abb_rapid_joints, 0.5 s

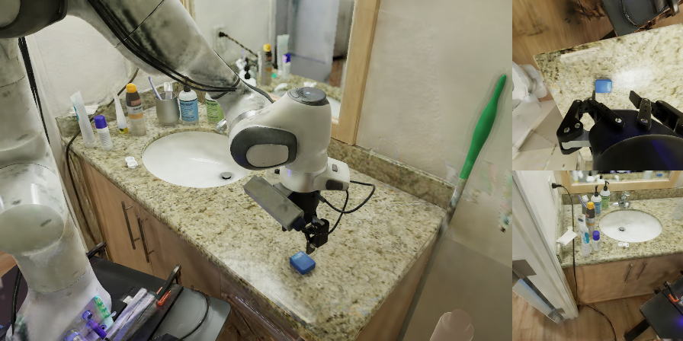R joints -38 2 -20 -140 5 144 -29, 263 -412 72, 4 0 -100, 55 83 2, 79. Camera -312 -538 650, 77 30 -56, 36 -93 0
MoveAbsJ [-38.2,1.8,-19.7,-140.1,4.6,143.6,-29.2], vmax, fine, tool0;
g_MoveTo 79.1;

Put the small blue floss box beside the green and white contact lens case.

MoveAbsJ [-38.5,4.9,-20.1,-137.3,3.5,142.4,-27.5], vmax, fine, tool0;
g_MoveTo 79.4;
